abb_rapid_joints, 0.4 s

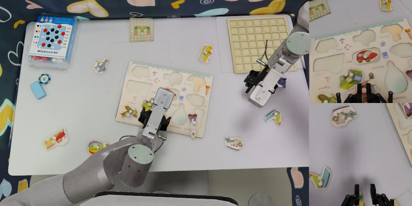R joints 93 49 -119 -78 11 -32 67, 395 -283 71, -22 15 -96, 58 81 -1, 21. L joints -10 26 61 -124 -65 43 72, 330 15 53, 67 -18 -72, -34 -94 -9, 8. Camera 135 13 839, 28 1 -96, 1 -100 -1
T_ROB_R: MoveAbsJ [92.9,48.8,-119.5,-77.8,11.0,-31.8,67.4], vmax, fine, tool0;
T_ROB_R: g_MoveTo 21.2;
T_ROB_L: MoveAbsJ [-9.7,26.1,61.2,-124.5,-64.8,43.0,72.4], vmax, fine, tool0;
T_ROB_L: g_MoveTo 8.4;

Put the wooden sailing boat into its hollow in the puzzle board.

T_ROB_R: MoveAbsJ [93.1,51.8,-123.3,-73.8,4.6,-49.0,64.1], vmax, fine, tool0;
T_ROB_R: g_MoveTo 22.0;
T_ROB_L: MoveAbsJ [-5.2,24.3,59.3,-122.3,-58.1,43.6,67.8], vmax, fine, tool0;
T_ROB_L: g_MoveTo 0.5;
